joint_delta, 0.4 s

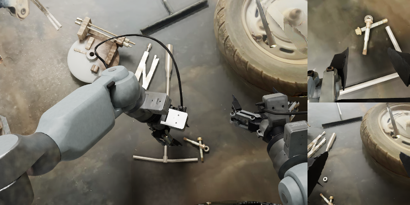R joints -87 70 23 115 19 -28 6, 423 -208 272, 80 13 -58, 14 -99 -3, 92. L joints 20 -79 48 -42 0 -6 51, 376 -60 50, -19 -53 -83, -94 34 0, 54. Camera 125 31 1234, 28 -1 -96, -4 -100 0

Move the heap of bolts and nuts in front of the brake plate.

L507456506572507468483470
